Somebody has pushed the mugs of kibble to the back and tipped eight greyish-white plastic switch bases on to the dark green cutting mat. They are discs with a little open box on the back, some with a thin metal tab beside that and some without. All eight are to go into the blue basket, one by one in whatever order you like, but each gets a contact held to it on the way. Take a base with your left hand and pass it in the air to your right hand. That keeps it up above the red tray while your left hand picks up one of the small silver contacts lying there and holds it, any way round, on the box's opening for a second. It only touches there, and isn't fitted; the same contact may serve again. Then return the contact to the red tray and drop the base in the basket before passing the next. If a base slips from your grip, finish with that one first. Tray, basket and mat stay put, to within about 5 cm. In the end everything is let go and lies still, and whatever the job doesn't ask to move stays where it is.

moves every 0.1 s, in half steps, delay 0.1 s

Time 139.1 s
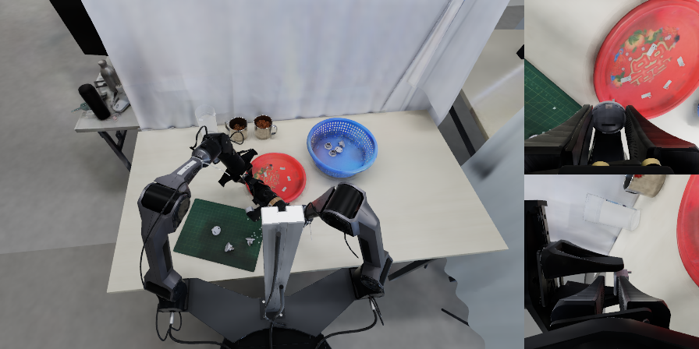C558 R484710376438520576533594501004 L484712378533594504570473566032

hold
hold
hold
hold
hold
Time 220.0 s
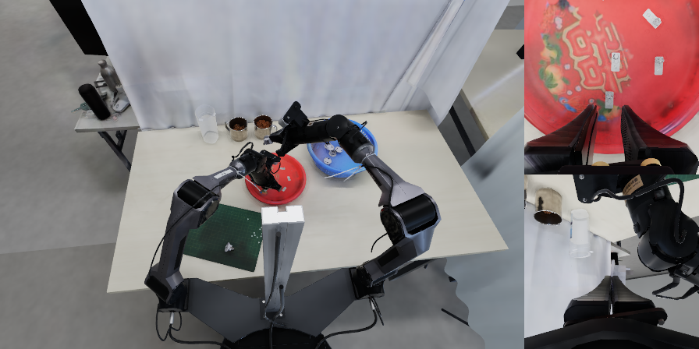C558 R504663387424557532453486413001 L500733384513598517582499443025

R496496526478494518499 L504498498
R496496520485494517499 L506494499
R496496518487494517499 L506494499
R498496520487494517499 L506494497
R500496518489494515499 L504496496
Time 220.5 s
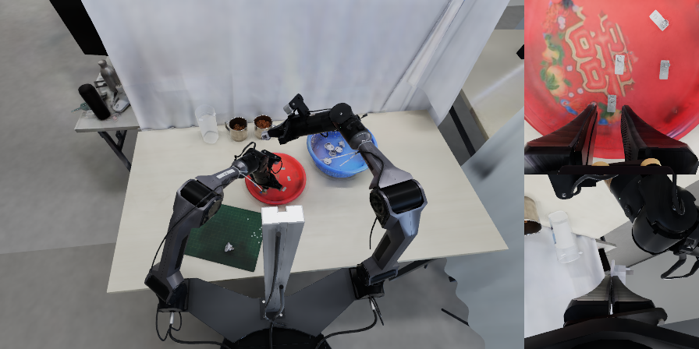C558 R502664392416550520459465416001 L501733384512598517583499444025

R500496518489492513499 L502496498
R498496518489492515499
R501496514493494511499
R501496510497498508499
R501496506
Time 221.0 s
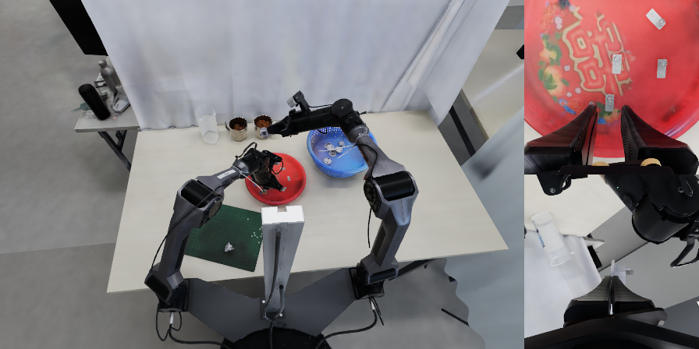C558 R502664394411544512466453418001 L501733383512598517582500443025

R504494504
R504494504506500499499
R504496504506500499499
R504496504
R504500502
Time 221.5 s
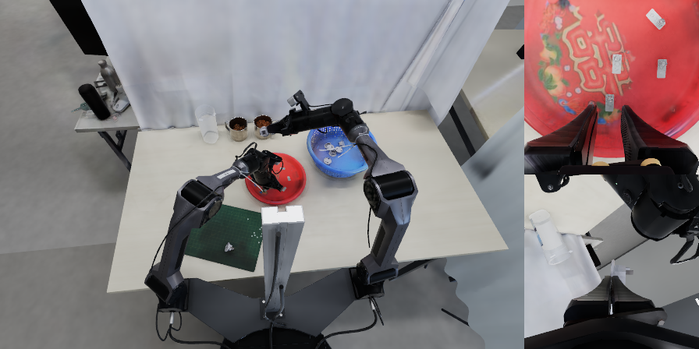C558 R502664394411544512467454418001 L501733383512598517582500443025

hold
hold
hold
L500516500500504500500
L502532500
L502540502498506500500
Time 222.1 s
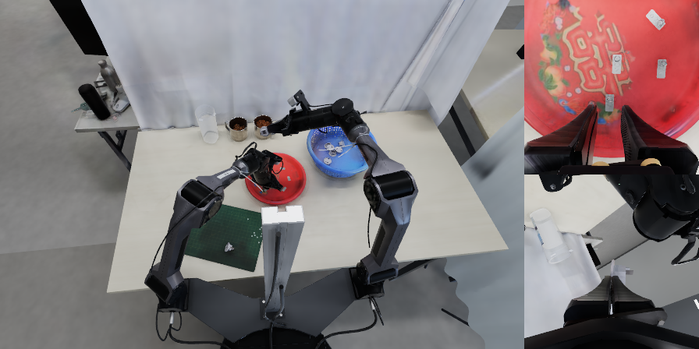C558 R502664395411544512467455417001 L501733384512598517582500443025

L502550502
L500546500
L500536500
L500526500
L500520500
